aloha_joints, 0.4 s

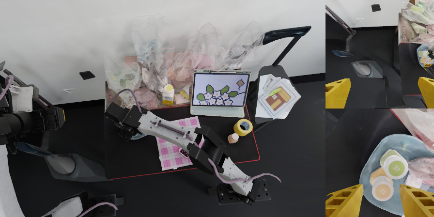R joints 57 135 118 -57 4 12, 296 126 62, 20 20 -96, 70 -71 0, 50. L joints 13 77 97 -83 6 11, 276 361 313, 47 2 -88, 2 -100 -1, 94. Camera 29 0 882, 39 -2 -92, -9 -100 -1
[0.235, 1.342, 1.699, -1.446, 0.097, 0.198, 1.00, 0.990, 2.365, 2.060, -0.988, 0.064, 0.204, 0.53]

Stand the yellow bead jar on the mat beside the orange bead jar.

[0.235, 1.342, 1.699, -1.446, 0.097, 0.198, 1.00, 0.988, 2.365, 2.039, -0.974, 0.062, 0.203, 0.53]
